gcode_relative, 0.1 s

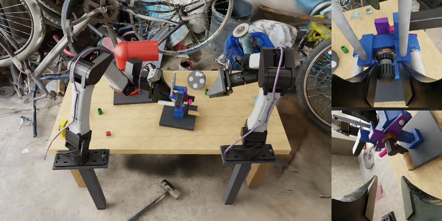R 232 -200 577, 9 93 -35, 46 -36 -81, 42. L 257 -32 544, -26 -96 -12, -96 27 -12, 39. Camera -578 26 1402, 66 -3 -75, -4 -100 0

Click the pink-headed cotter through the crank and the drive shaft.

T2 G91 G1 X-0.7 Y0.1 Z-0.4 A-0.1 B0.0 C-0.1 S39.6
